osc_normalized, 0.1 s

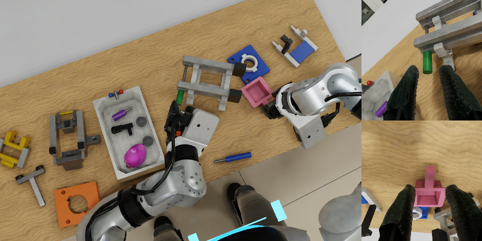R 257 -199 85, 24 5 -97, -21 98 0, 33. L 314 -19 108, 86 -27 -44, -48 -72 -50, 22. Camera 85 78 951, 24 -10 -97, -38 -92 0

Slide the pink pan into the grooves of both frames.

[0.006, 0.002, -0.042, -0.003, 0.000, -0.010, 0.10, 0.000, 0.000, 0.000, 0.000, 0.000, 0.000, 0.38]
